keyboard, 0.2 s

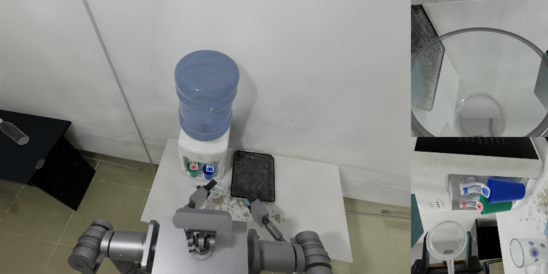R 219 1172 399, -51 19 84, 15 98 -12, 82. L 42 1138 449, 71 6 70, 8 -100 1, 73. Camera 1386, 0 83 56, 100 0 0

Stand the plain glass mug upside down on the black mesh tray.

R> a57 r21 s7 k5 e1 j11 L> x7
